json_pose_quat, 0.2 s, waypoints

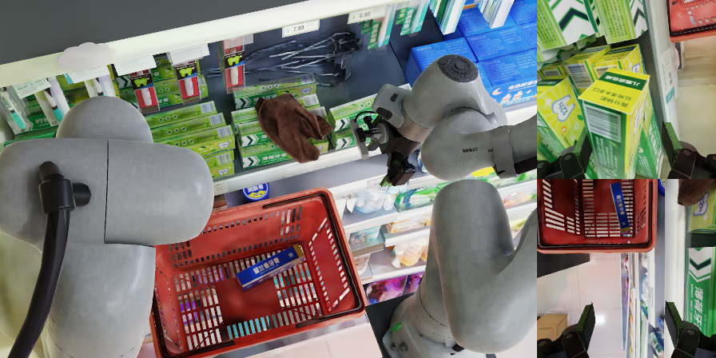R 356 -308 23, 7 26 -96, 100 1 7, 80. L 449 257 84, 41 14 -90, -90 21 -38, 78. Camera -268 113 1250, 47 -14 -87, -28 -96 0
{"right": {"position": [0.356, -0.308, 0.023], "rotation": [0.067, -0.693, -0.708, -0.119], "gripper": 0.080}, "left": {"position": [0.449, 0.257, 0.084], "rotation": [0.208, -0.623, 0.750, -0.078], "gripper": 0.078}}

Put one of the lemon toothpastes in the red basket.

{"right": {"position": [0.355, -0.339, 0.045], "rotation": [0.066, -0.694, -0.704, -0.137], "gripper": 0.084}, "left": {"position": [0.465, 0.285, 0.089], "rotation": [0.245, -0.613, 0.751, -0.030]}}
